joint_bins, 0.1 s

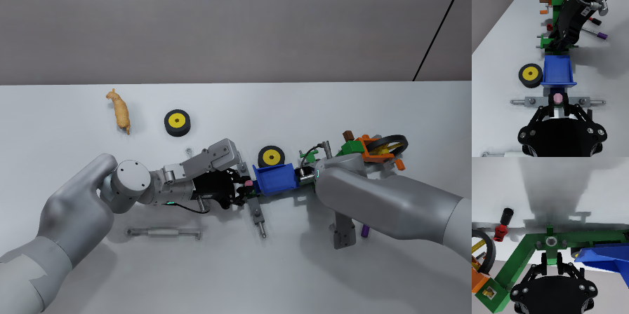R joints 88 22 -109 -75 -52 -29 44, 579 -72 58, 51 7 -86, -27 96 -9, 16. L joints -69 42 93 -70 -60 5 -37, 532 67 68, 27 -79 -55, -94 -33 1, 14. Camera 110 81 1052, 44 0 -90, 1 -100 0

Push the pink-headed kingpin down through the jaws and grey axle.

128 128 128 128 128 128 128 0 133 134 126 112 121 135 151 0
